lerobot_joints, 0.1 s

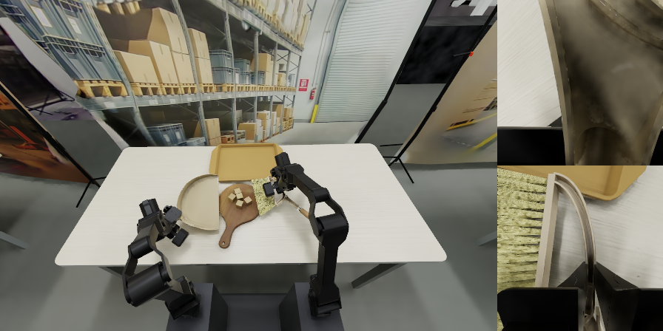R joints 12 114 85 -40 5 -5, 451 -143 66, 37 -1 -93, 26 -96 11, 4. L joints 30 84 39 -19 7 60, 280 358 28, 43 10 -90, -46 -83 -32, 9. Camera -99 7 836, 68 1 -74, 0 -100 -2
{"right_j1.pos": 12.1, "right_j2.pos": 113.8, "right_j3.pos": 85.1, "right_j4.pos": -39.8, "right_j5.pos": 4.9, "right_j6.pos": -5.2, "right_grip.pos": 4, "left_j1.pos": 30.0, "left_j2.pos": 84.4, "left_j3.pos": 39.0, "left_j4.pos": -19.4, "left_j5.pos": 7.1, "left_j6.pos": 60.3, "left_grip.pos": 11}

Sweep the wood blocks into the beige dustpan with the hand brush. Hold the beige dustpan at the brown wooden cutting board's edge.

{"right_j1.pos": 12.1, "right_j2.pos": 113.8, "right_j3.pos": 85.1, "right_j4.pos": -39.8, "right_j5.pos": 4.9, "right_j6.pos": -5.2, "right_grip.pos": 0, "left_j1.pos": 29.3, "left_j2.pos": 85.7, "left_j3.pos": 41.6, "left_j4.pos": -23.2, "left_j5.pos": 3.9, "left_j6.pos": 59.7, "left_grip.pos": 0}
